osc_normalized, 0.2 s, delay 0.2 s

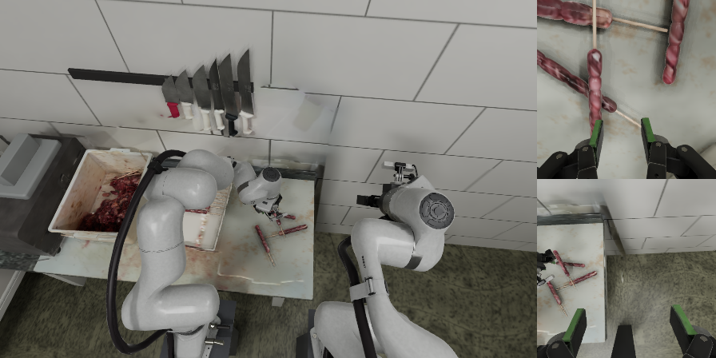R 353 -313 557, 51 0 -86, 0 -100 0, 91. L 511 42 90, 5 3 -100, -55 84 0, 47. Camera -92 -1 1356, 52 4 -85, 10 -100 2

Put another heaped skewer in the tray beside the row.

[0.000, 0.000, 0.000, 0.000, 0.000, 0.000, -1.00, 0.003, -0.044, -0.006, 0.001, -0.005, -0.015, -0.02]
